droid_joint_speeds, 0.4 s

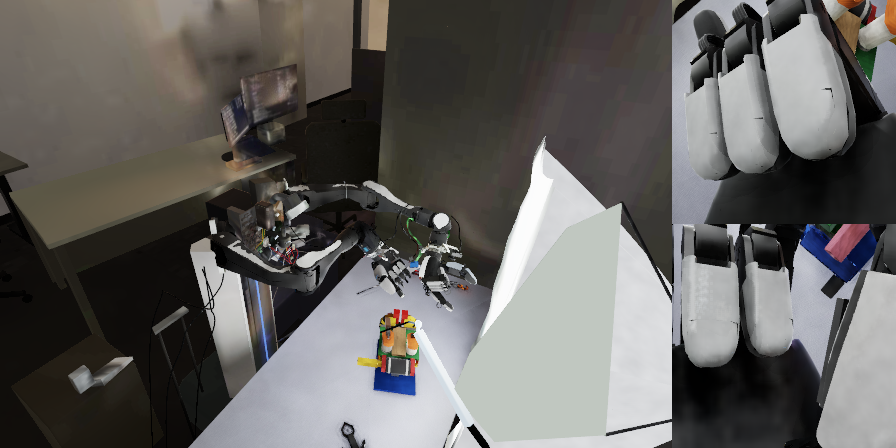R joints -1 -123 76 136 75 84, 447 98 249, 44 -78 -44, -45 -62 64, 26, tips 33 101 75, 35 48 79, 22 77 10, 38 76 -3, 52 74 -17. L joints 2 -71 112 125 -76 72, 629 168 277, 86 -3 -51, -33 -80 -50, 89, tips 27 -126 77, 28 -11 81, 21 -71 12, 35 -70 -1, 51 -70 -13. Camera 782 -809 1092, -45 72 -53, 85 53 0

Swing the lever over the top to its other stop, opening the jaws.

[-0.16, -0.34, 0.33, 0.21, 0.02, -0.57, 0.66, 0.000, 0.000, 0.000, 0.000, 0.000, 0.000, 0.000, 0.000, 0.000, 0.000, 0.000, 0.000, 0.000, 0.000, 0.000, 0.00, 0.00, 0.00, 0.00, 0.00, 0.00, 0.00, 0.000, 0.000, 0.000, 0.000, 0.000, 0.000, 0.000, 0.000, 0.000, 0.000, 0.000, 0.000, 0.000, 0.000, 0.000]
